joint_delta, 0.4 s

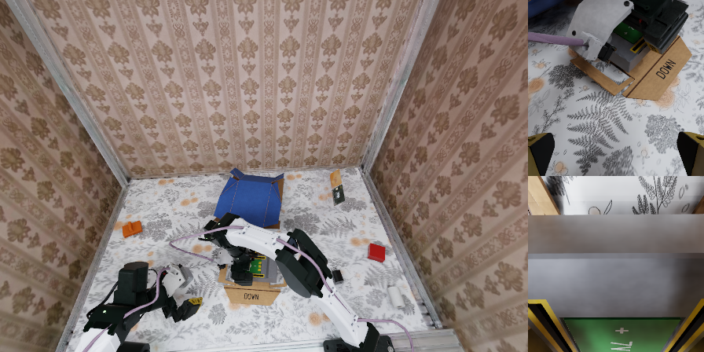R joints 52 135 113 -82 7 -28, 260 -2 51, -6 -26 -96, 99 -15 -2, 82. L joints -9 40 21 -31 36 35, 184 177 119, 42 -66 -62, -84 -54 1, 93. Camera -89 -35 896, 67 -4 -74, -7 -100 -1

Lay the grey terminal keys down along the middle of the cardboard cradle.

R499511487535504491463 L500500500500500500501
